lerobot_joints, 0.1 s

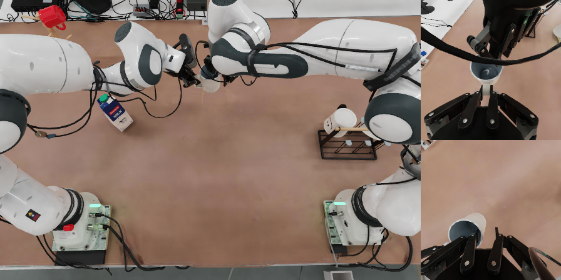R joints 41 26 8 -91 -3 117 84, 455 -22 225, -1 -1 -100, -56 -83 1, 40. L joints -32 12 -11 -126 -46 159 75, 471 74 207, 12 -53 -84, -97 -24 1, 19. Camera -102 18 1036, 36 0 -93, -1 -100 -1
{"right_j1.pos": 40.6, "right_j2.pos": 26.2, "right_j3.pos": 8.2, "right_j4.pos": -90.7, "right_j5.pos": -3.4, "right_j6.pos": 117.1, "right_j7.pos": 84.2, "right_grip.pos": 45, "left_j1.pos": -32.3, "left_j2.pos": 12.0, "left_j3.pos": -11.0, "left_j4.pos": -125.7, "left_j5.pos": -46.0, "left_j6.pos": 158.9, "left_j7.pos": 74.8, "left_grip.pos": 21}

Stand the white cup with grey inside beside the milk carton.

{"right_j1.pos": 40.5, "right_j2.pos": 26.4, "right_j3.pos": 8.1, "right_j4.pos": -90.2, "right_j5.pos": -3.4, "right_j6.pos": 117.1, "right_j7.pos": 84.0, "right_grip.pos": 45, "left_j1.pos": -33.0, "left_j2.pos": 11.9, "left_j3.pos": -11.0, "left_j4.pos": -125.5, "left_j5.pos": -45.9, "left_j6.pos": 159.0, "left_j7.pos": 74.6, "left_grip.pos": 0}
